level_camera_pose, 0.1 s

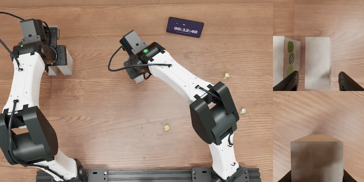R -11 825 375, -16 94 30, 89 0 46, 36. L -299 768 399, -1 89 45, 100 0 3, 48. Camera 905, -1 95 32, 100 1 0
R497706344484594530589500546036 L425692350499589545600500503048

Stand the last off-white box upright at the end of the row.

R498707344485594530589500546049 L425693349498590544600500503049
